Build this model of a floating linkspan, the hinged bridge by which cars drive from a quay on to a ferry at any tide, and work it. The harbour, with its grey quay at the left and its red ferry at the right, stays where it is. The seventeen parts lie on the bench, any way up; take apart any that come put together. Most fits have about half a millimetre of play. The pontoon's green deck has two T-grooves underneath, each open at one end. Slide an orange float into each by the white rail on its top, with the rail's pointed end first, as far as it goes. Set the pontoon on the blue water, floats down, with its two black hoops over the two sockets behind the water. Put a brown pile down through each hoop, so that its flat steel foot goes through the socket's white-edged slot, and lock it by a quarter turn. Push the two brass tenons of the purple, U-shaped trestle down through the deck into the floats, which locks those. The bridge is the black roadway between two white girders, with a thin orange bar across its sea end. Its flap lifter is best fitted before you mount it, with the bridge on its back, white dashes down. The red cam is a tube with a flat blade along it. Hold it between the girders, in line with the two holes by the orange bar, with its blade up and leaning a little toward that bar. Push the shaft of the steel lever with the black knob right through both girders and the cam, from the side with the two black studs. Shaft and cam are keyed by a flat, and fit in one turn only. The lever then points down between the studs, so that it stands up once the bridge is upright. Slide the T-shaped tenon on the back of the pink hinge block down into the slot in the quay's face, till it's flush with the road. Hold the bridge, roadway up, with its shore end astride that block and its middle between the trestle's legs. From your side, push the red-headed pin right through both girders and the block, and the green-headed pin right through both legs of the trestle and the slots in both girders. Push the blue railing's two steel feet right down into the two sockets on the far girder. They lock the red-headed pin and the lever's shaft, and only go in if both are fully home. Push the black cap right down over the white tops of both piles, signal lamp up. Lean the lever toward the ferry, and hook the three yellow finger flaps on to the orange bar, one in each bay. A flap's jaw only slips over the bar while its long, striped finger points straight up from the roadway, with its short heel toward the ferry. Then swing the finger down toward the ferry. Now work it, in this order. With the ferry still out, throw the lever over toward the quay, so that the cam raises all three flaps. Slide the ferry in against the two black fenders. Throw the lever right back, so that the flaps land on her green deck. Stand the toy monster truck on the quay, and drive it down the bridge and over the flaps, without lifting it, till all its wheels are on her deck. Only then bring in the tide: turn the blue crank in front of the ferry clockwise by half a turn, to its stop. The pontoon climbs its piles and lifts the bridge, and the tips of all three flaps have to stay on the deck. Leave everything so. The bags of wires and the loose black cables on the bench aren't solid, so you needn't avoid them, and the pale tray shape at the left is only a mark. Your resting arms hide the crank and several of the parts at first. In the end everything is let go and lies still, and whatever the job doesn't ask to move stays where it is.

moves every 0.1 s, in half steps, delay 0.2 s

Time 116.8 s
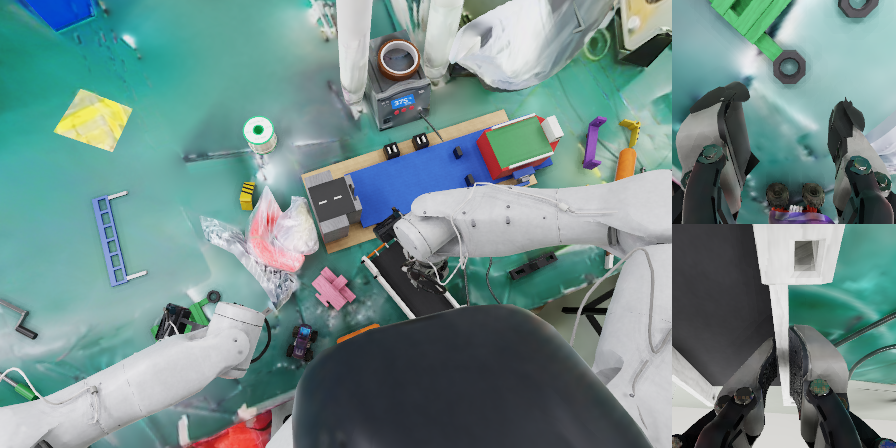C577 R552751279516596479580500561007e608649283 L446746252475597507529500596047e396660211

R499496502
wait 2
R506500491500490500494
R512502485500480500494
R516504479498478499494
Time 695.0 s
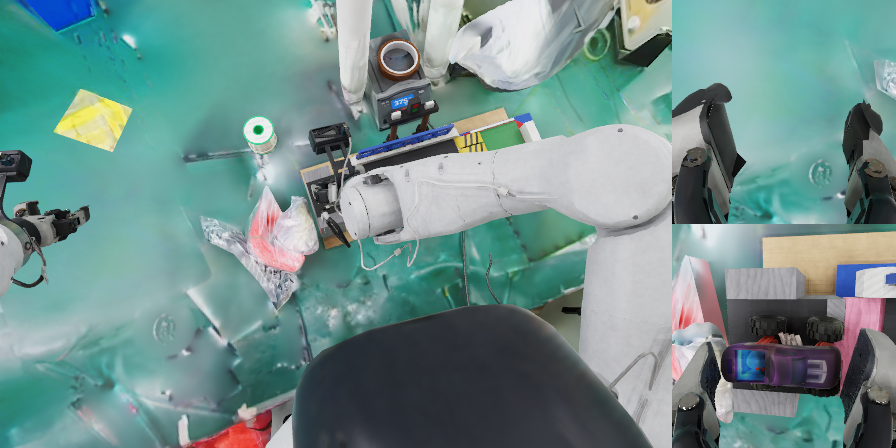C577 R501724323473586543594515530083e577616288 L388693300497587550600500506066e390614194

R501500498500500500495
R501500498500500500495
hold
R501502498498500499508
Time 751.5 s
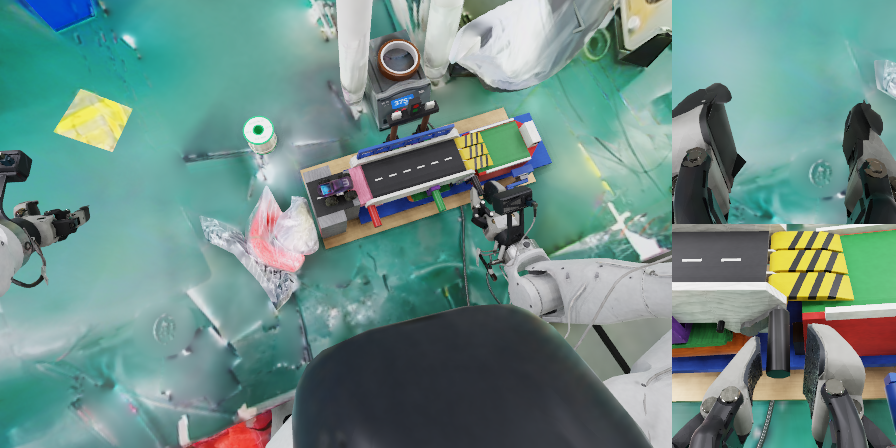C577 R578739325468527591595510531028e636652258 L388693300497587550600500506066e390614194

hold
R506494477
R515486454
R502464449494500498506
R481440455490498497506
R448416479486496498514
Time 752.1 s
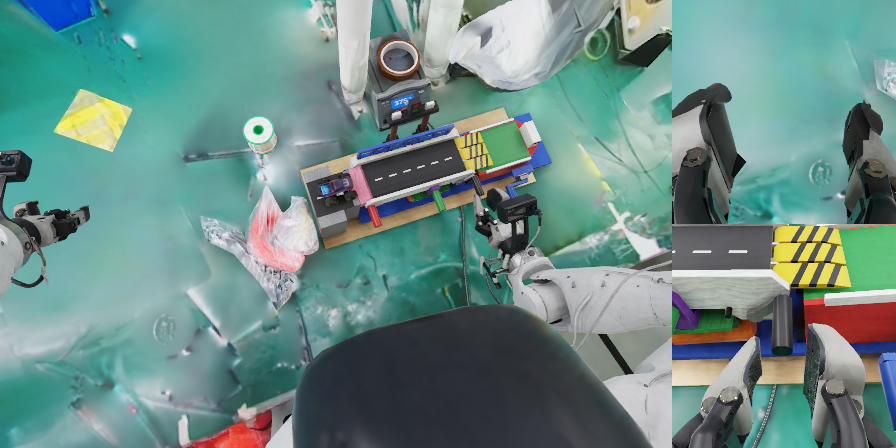C577 R579737319467528590594510531029e639650254 L388693300497587550600500506066e390614194

R430412497478496496511
R414404512480496497517
R409402514484496498512
R399414512480494497519
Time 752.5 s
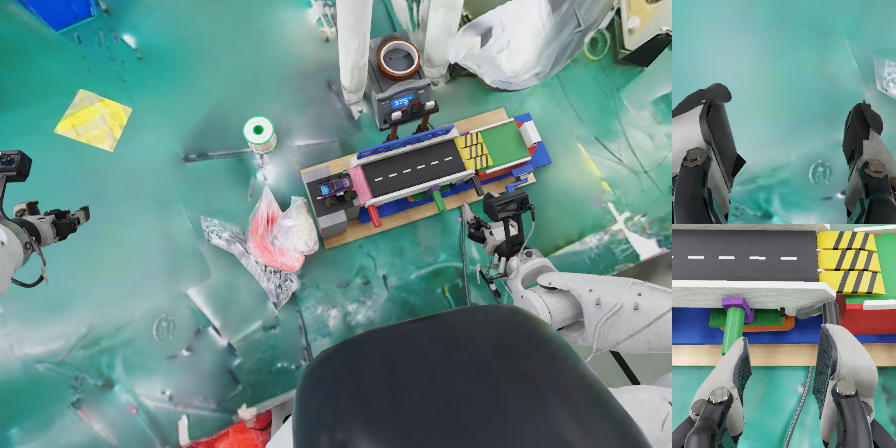C577 R567722315467545583594510532047e645643244 L388693300497587550600500506066e390614194

R392422510477492494514
R398438509483490495522
R413454507488490497515e459496574
R424468506486494496509e457500567
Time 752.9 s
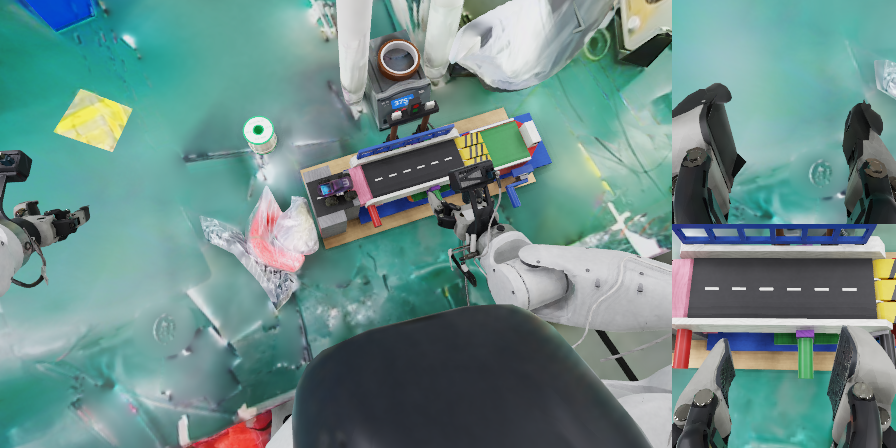C577 R548709316466559573593511534071e641641252 L388693300497587550600500506066e390614194

R449480505490496497500
R446488506488494497509
R440498506481496493509
R421490509483494493506
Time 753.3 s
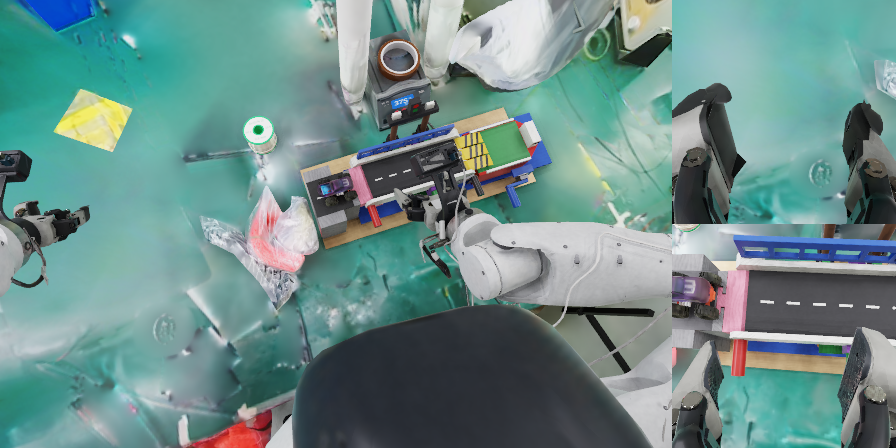C577 R537706316466568565593512536083e632638266 L388693300497587550600500506066e390614194

R451488512493496494500
R454500510493496496500
R442516507485496496500
R430516506483494495500
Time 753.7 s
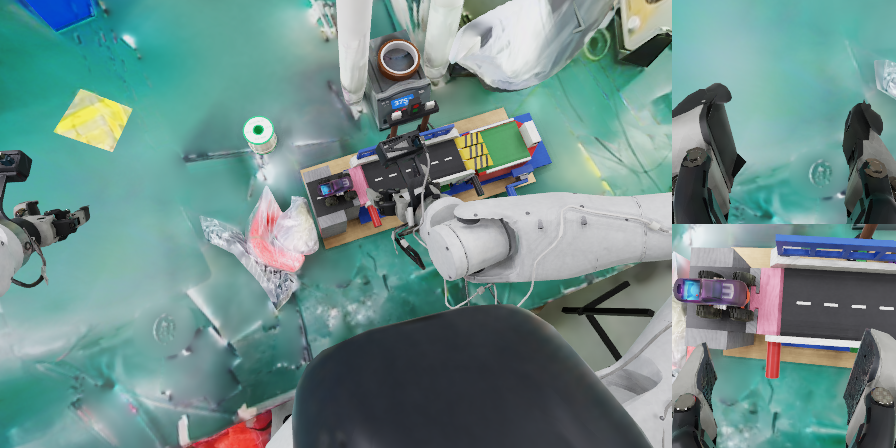C577 R525706317467575557592512537088e620632277 L388693300497587550600500506066e390614194

R449510505488496497500
R459512505492498498500e446474523
R464518503490498497500e447470521
R469514508495498495500
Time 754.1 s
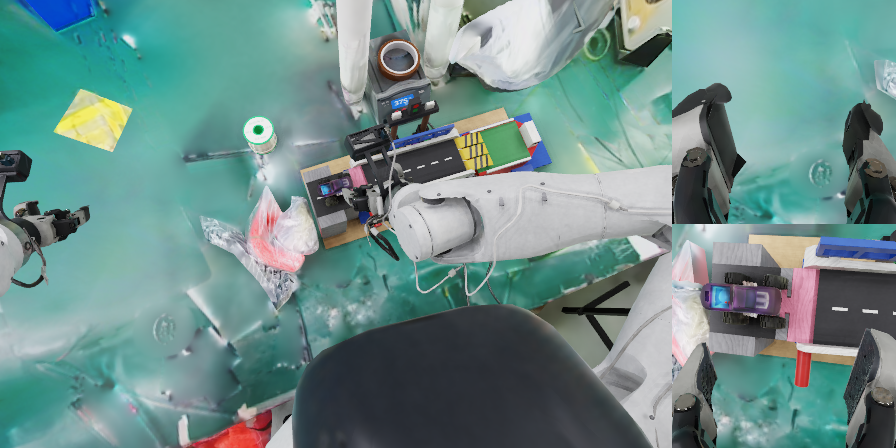C577 R514709317467582547591515538088e609630283 L388693300497587550600500506066e390614194

R478512506495498496500
R479512501494498498500
R483510502e467472506
R485510500496500499500e464466505
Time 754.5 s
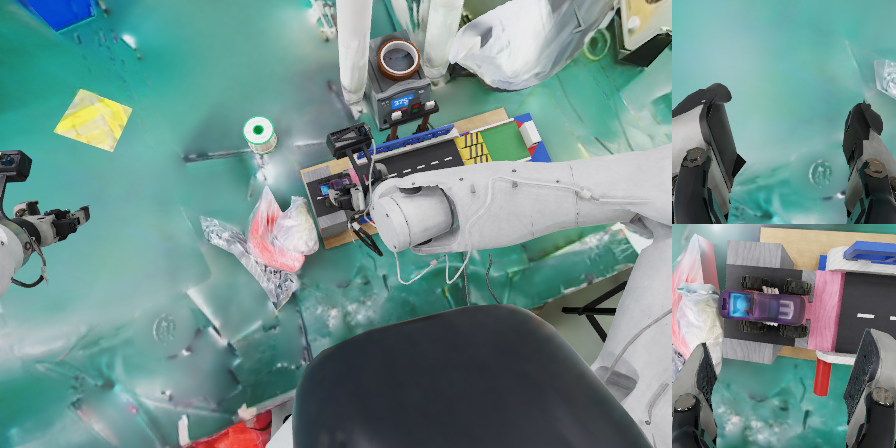C577 R509712318468584544591514539088e602626286 L388693300497587550600500506066e390614194

R490504508499500496500
R488504507497500497500
R487506501
R491504502e475474499
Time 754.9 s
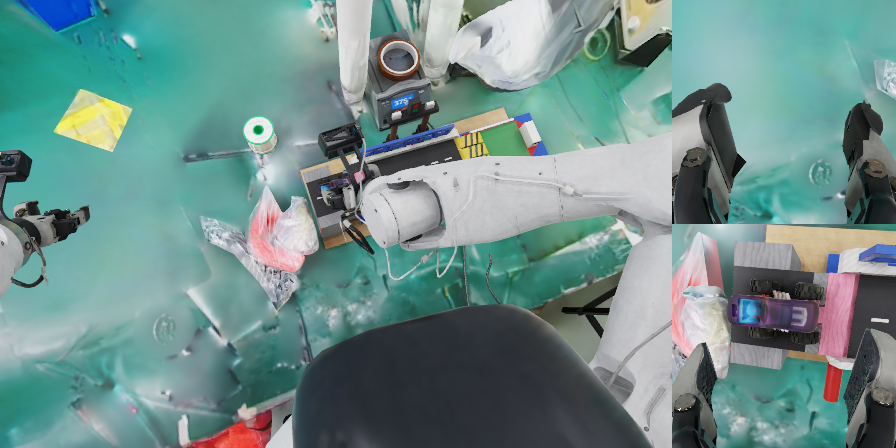C577 R506714318470586541591514539088e595622287 L388693300497587550600500506066e390614194

R494502500e482474499
R500498506
R501498504
hold
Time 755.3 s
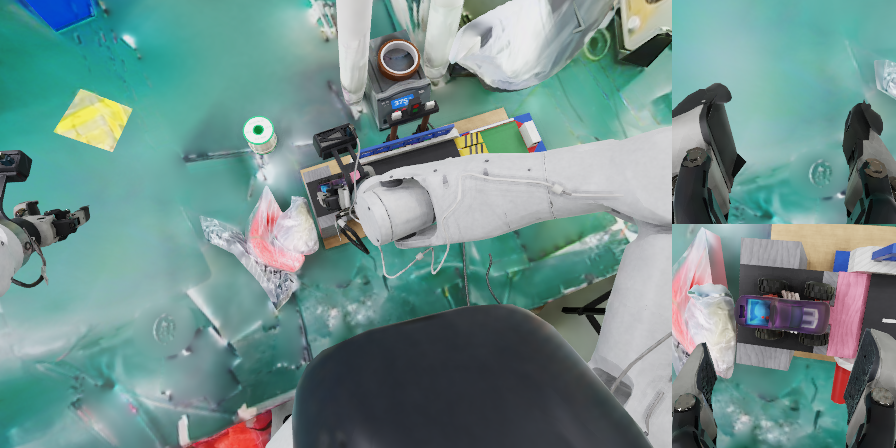C577 R505714317469586540591514539088e592620287 L388693300497587550600500506066e390614194

hold
R494516509
R489528516499500502500
R488530513
R493526511e474498503
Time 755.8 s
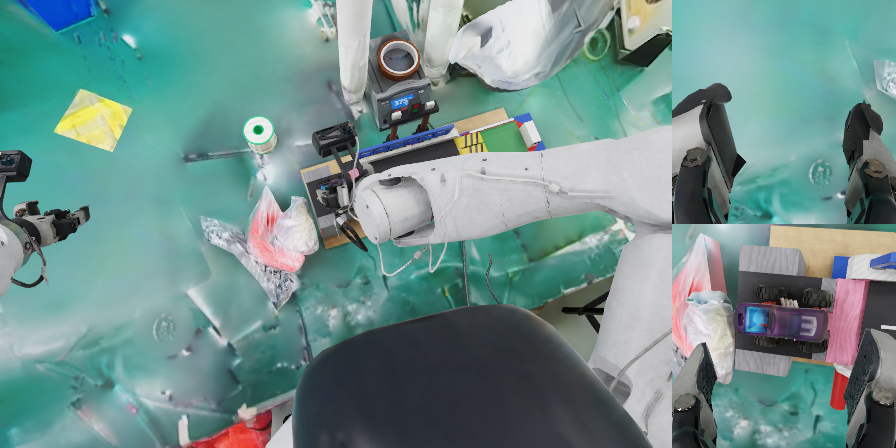C577 R504716319469586541591514539088e591620287 L388693300497587550600500506066e390614194

R492522508e472492503
R495516509
R496508507
R497510503498500499495
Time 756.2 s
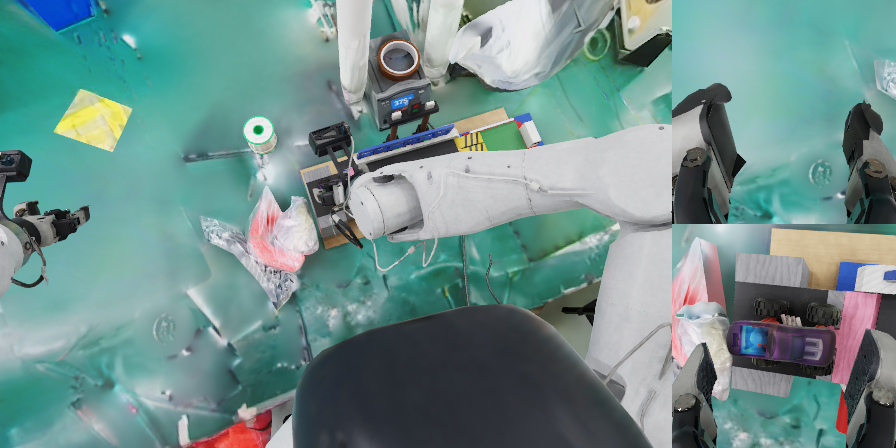C577 R502720321469586540591515539088e587621288 L388693300497587550600500506066e390614194

R497514503498498499495
R495516505
R495516505e481498501
R498510501e485494500
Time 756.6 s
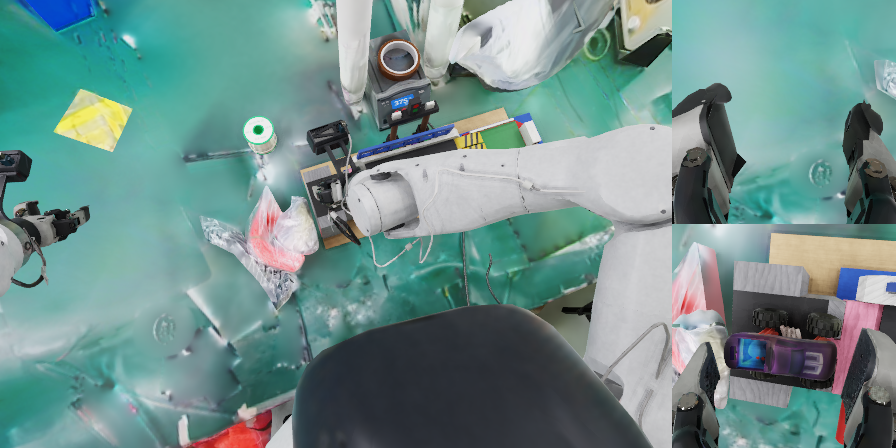C577 R502722322469586540591515539084e585621289 L388693300497587550600500506066e390614194

hold
R499498502500502500495
R498500499500502500495
R500500500500500500490
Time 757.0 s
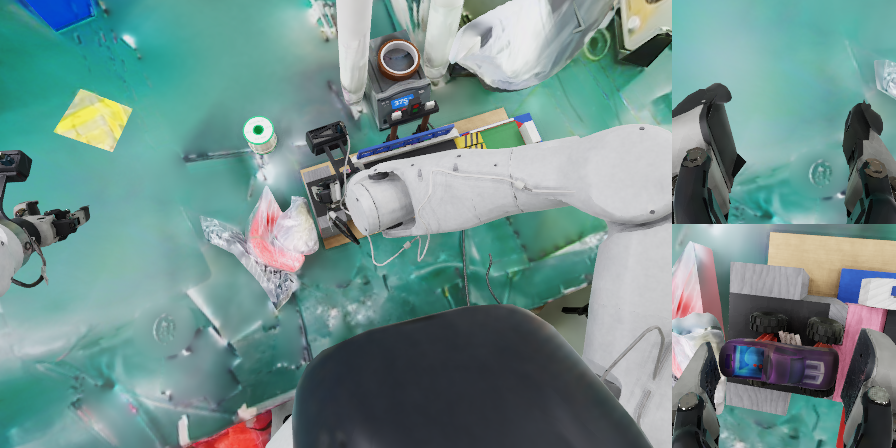C577 R501724323469586540591515539082e583621289 L388693300497587550600500506066e390614194

R498500499500500500490
R500500500500500500490
R500500500500500500495
R500500500500500500495
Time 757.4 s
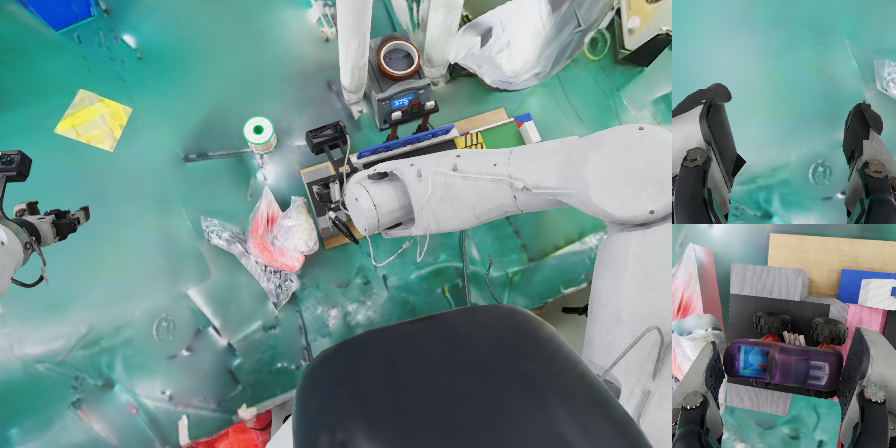C577 R501724323469586540591514539078e583621289 L388693300497587550600500506066e390614194

R500500500500500500495
R500500500500500500505
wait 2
R510500503
R519500505
R527500507
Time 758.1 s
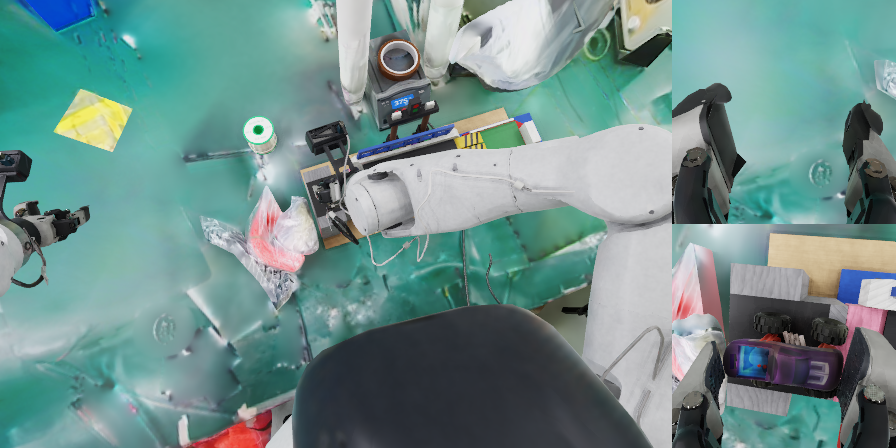C577 R501724323469586540591515539078e584621289 L388693300497587550600500506066e390614194

R527500507
R535502510
R541502511500498500500
R545502510496498505500
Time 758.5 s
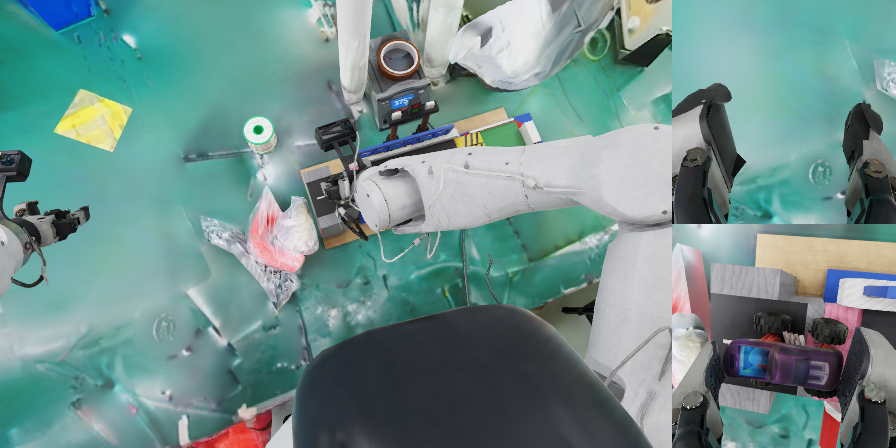C577 R507724325469586540591515539078e588620288 L388693300497587550600500506066e390614194

R545504510495500509500
R547506511495500509500
R545506510498500508500
R547506511498502508500
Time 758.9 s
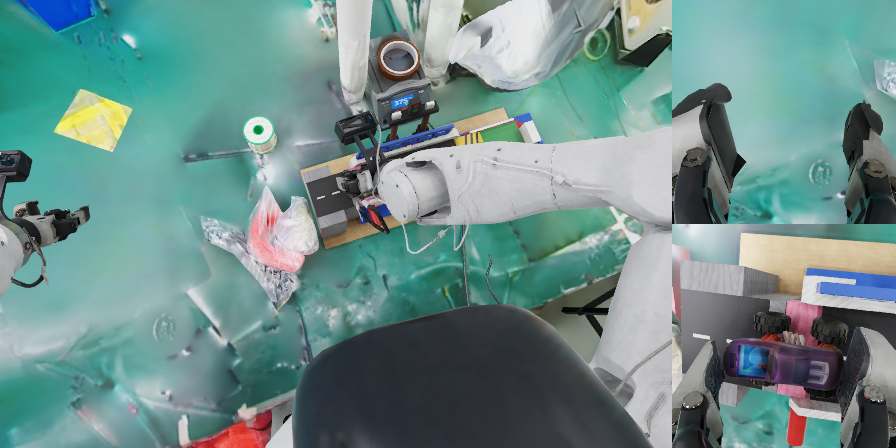C577 R514724327463585538589521541078e596619286 L388693300497587550600500506066e390614194

R547506511496500507500e552512485
R549508511e545512485
R547508511
R545508510
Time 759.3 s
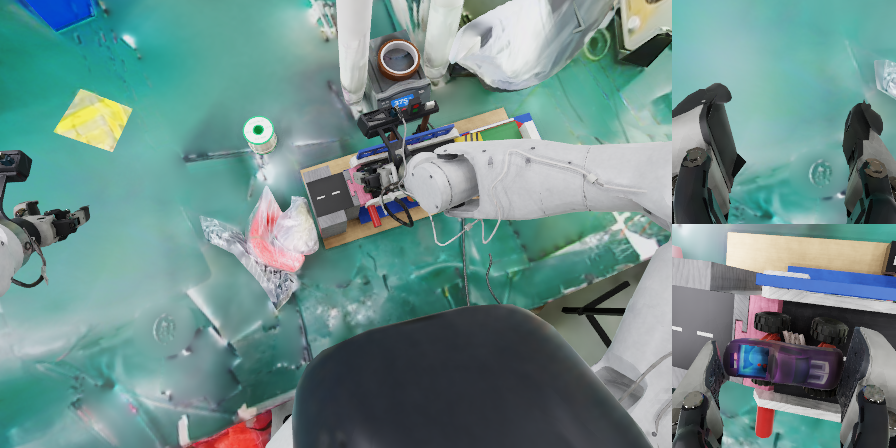C577 R522725330458583536588526541078e605620283 L388693300497587550600500506066e390614194

R547508511
R546508513
R548510513
R548508513
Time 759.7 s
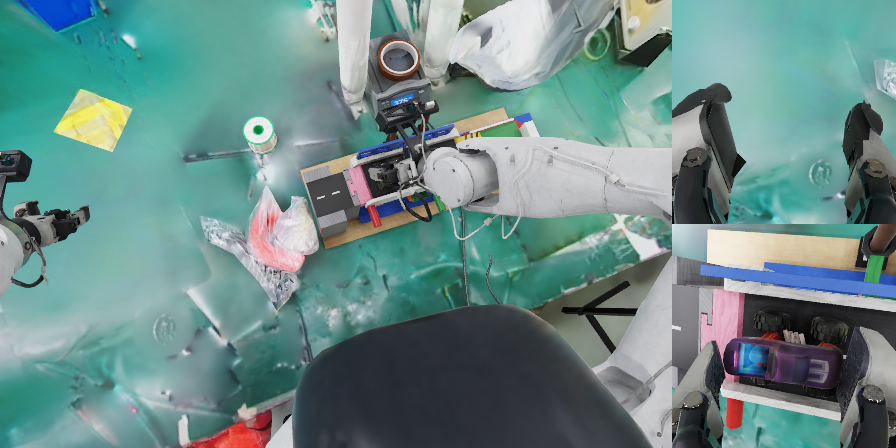C577 R530725332458583536587526541077e610621281 L388693300497587550600500506066e390614194

R546508513
R546508513e531514484
R546510513e531514484
R546510513
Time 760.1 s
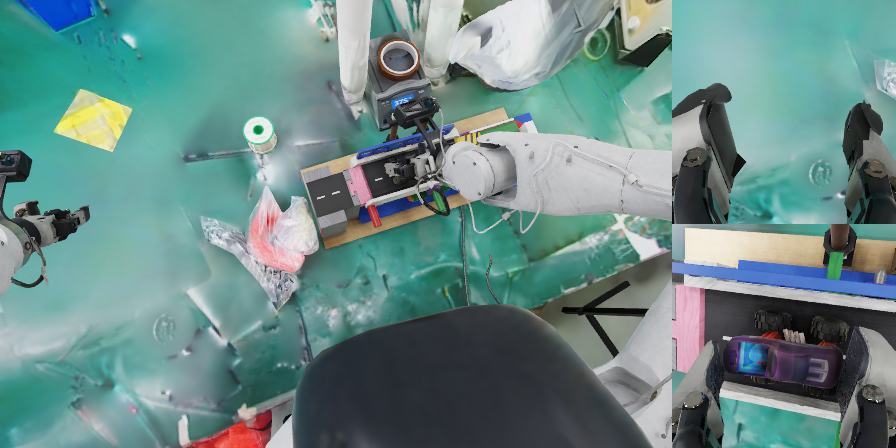C577 R538726335458583536587526541077e615621279 L388693300497587550600500506066e390614194

R545510510
R549510511
R549510511
R549508511
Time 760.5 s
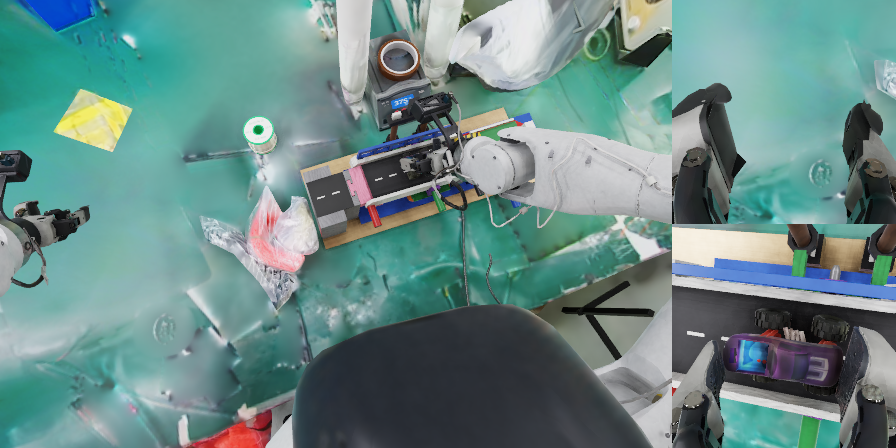C577 R546727337458583536587526541077e619623276 L388693300497587550600500506066e390614194

R549508511
R547508511e523514484
R544508512e523516484
R539508511
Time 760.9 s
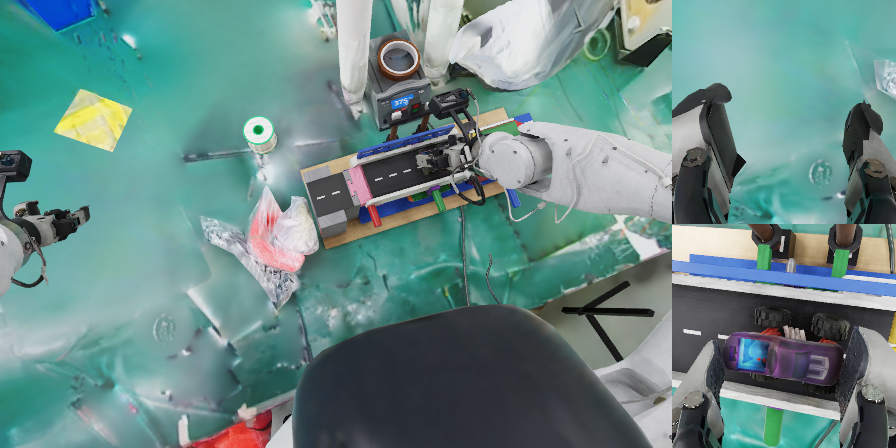C577 R554728339459583536588526541077e623623273 L388693300497587550600500506066e390614194

R533506509
R533506507
R533508507501498498500
R535506510
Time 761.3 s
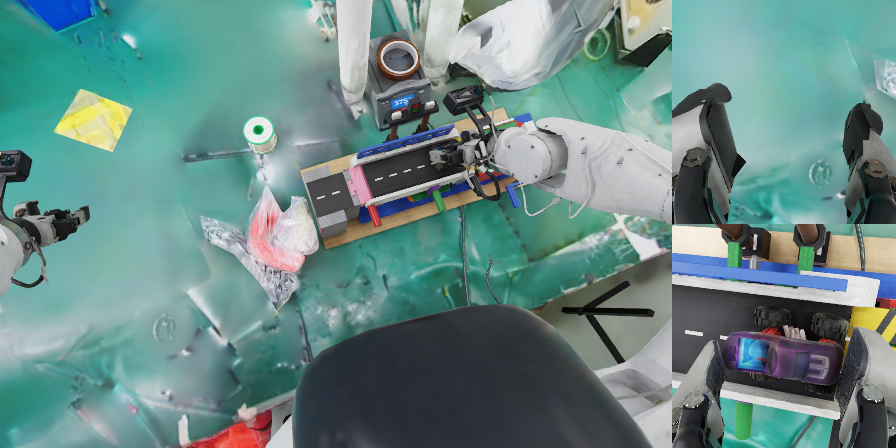C577 R561729342458583536588526541076e626625271 L388693300497587550600500506066e390614194

R535506508
R535506508498502499500
R533506507498502501505
R531506508e513514489
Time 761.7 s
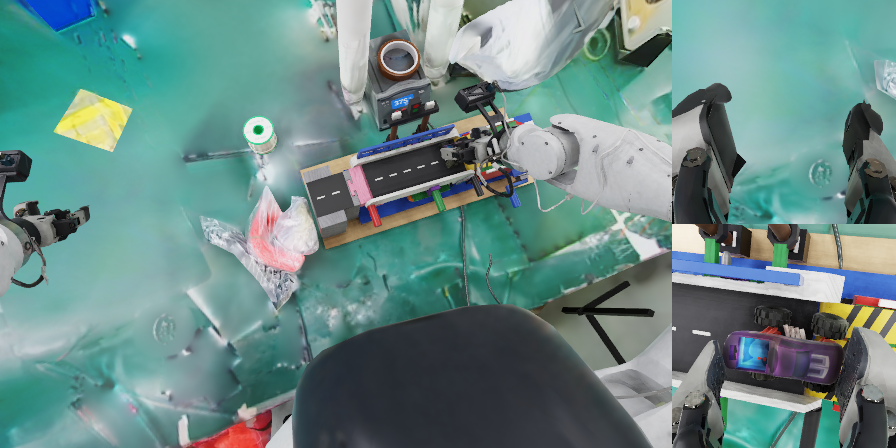C577 R566730343458583536587526542076e628626270 L388693300497587550600500506066e390614194

R527506507
R520506503499500502500
R512506501
R515506500
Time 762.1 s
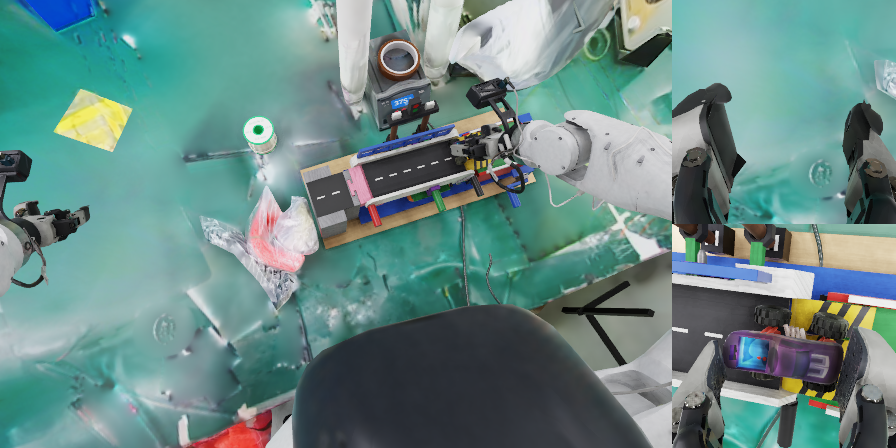C577 R570730345457583536587527541076e629627268 L388693300497587550600500506066e390614194

R516506500498500501500
R520508501
R520508501
R515508498
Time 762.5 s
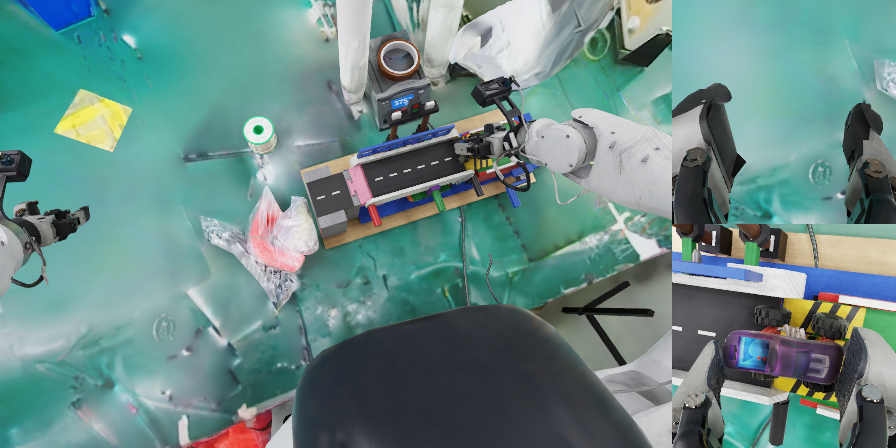C577 R573730346456582536586528542076e630628268 L388693300497587550600500506066e390614194

R509508496
R505506495
R505506495
R505506495
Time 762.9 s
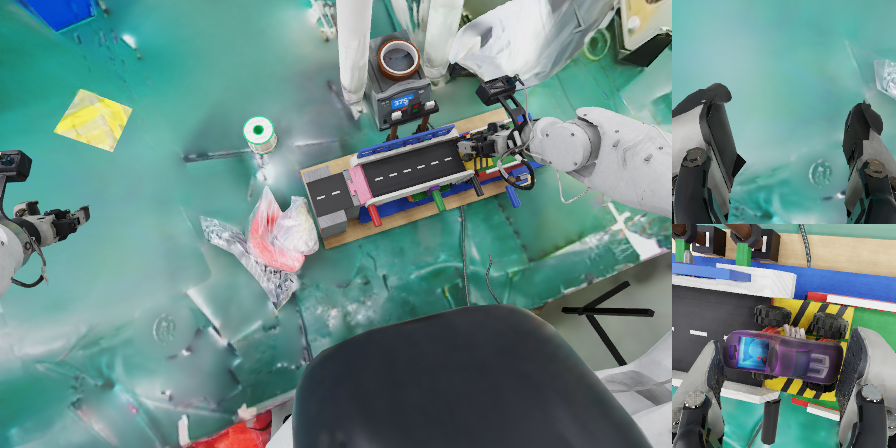C577 R574730346456582536586528541076e630628268 L388693300497587550600500506066e390614194

R505506495
R505506495
R503506497
R503504497
R501504496
R501504496
R501504496
R501504496
R501504496
R501504496
R501504496
R501504496
R501502498
R501502498
R501502498499500502490
R498500499
R499498504
R496496505501500498490
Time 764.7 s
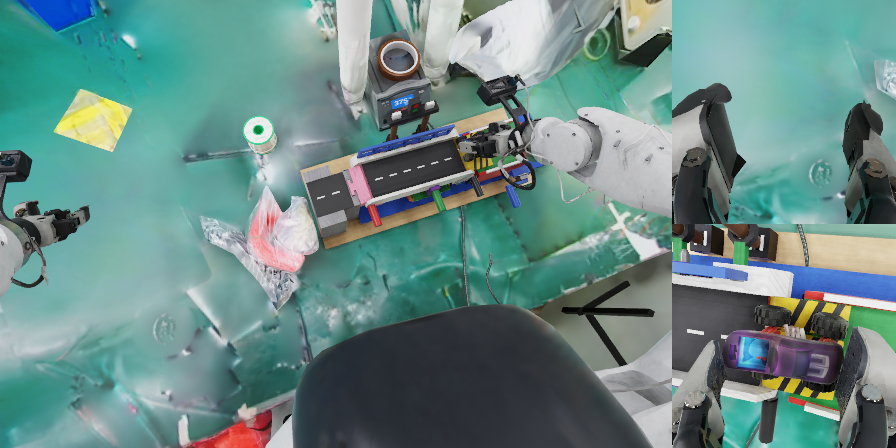C577 R575730346456582536586529541076e630628268 L388693300497587550600500506066e390614194

R497498503501498498514
R495496503500498500505
R495496503
R494492507
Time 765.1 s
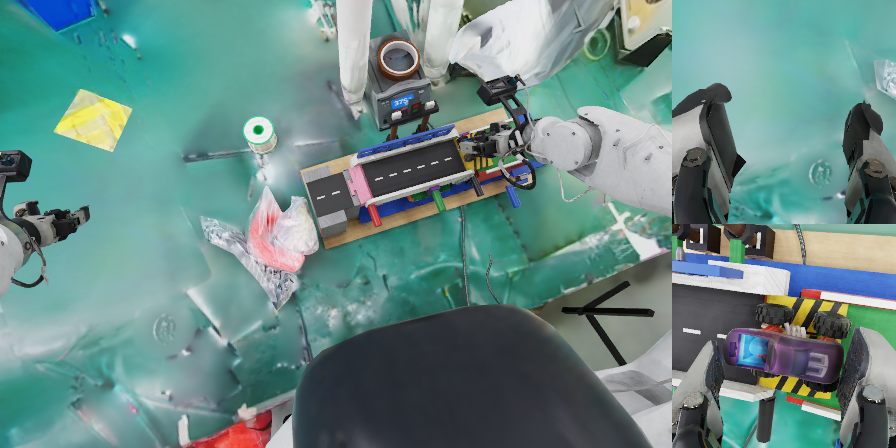C577 R575731346456583535587528541080e630628268 L388693300497587550600500506066e390614194

R492492506
R494492507
R495494505
R505496505
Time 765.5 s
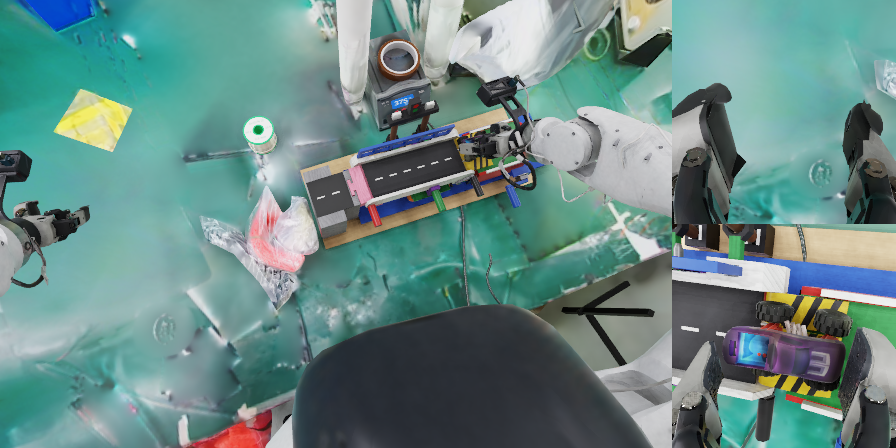C577 R575731346456583534587528541080e630628268 L388693300497587550600500506066e390614194

R515500506502502501500
R521502508500504500500
R524504504499506502500
R526504503499506498500
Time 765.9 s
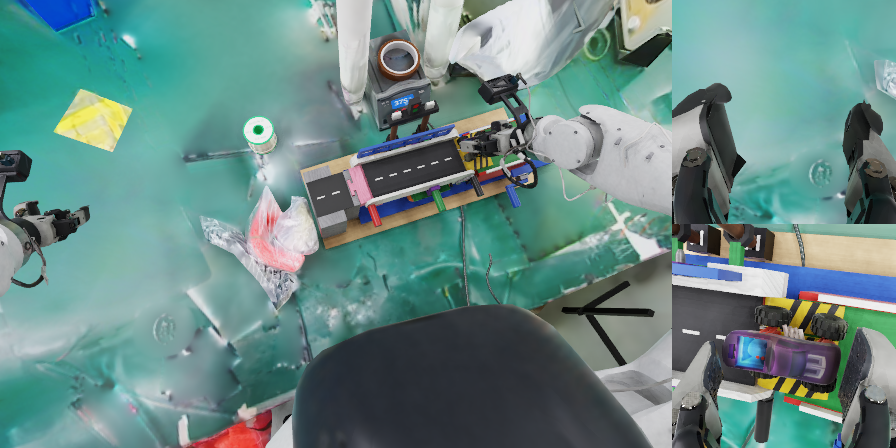C577 R576730347456582536587528541080e630628268 L388693300497587550600500506066e390614194

R527506501500506494500
R522504504503504490500
R518502501503504490500
R513502499500502492500
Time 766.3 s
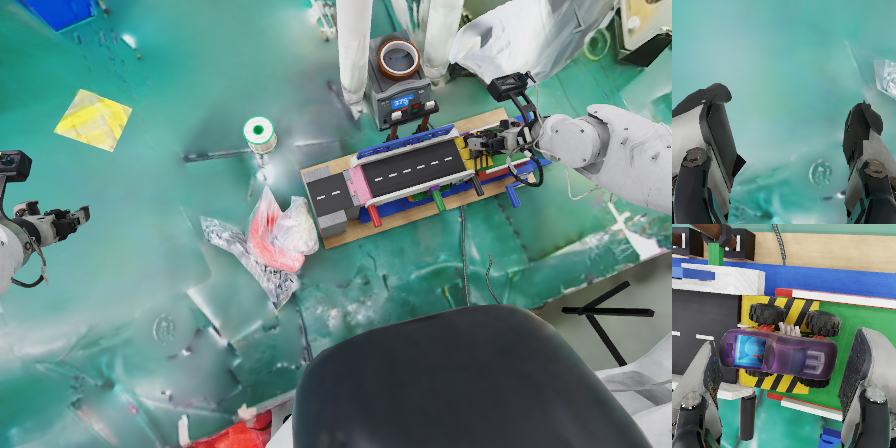C577 R581731348459583537589526538080e631629267 L388693300497587550600500506066e390614194

R515502500500502492500
R516502500503502488500e506502493
R515502500503502488500
R505502497
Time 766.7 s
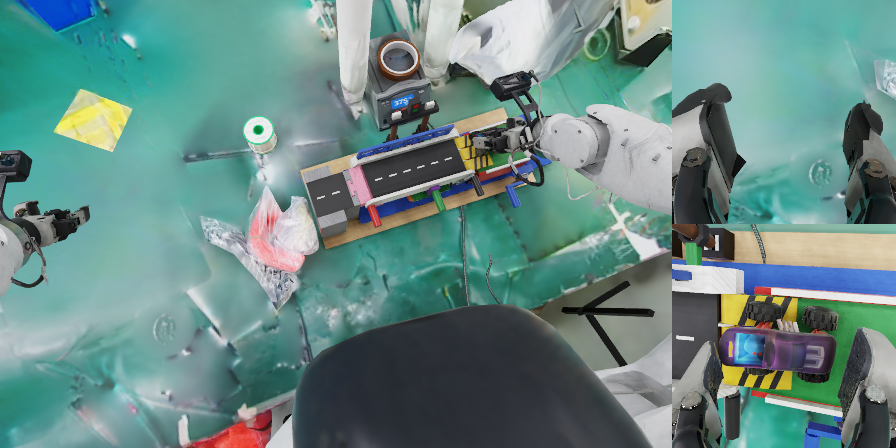C577 R585731349467586540591518537080e631628267 L388693300497587550600500506066e390614194

R501502496
hold
hold
hold
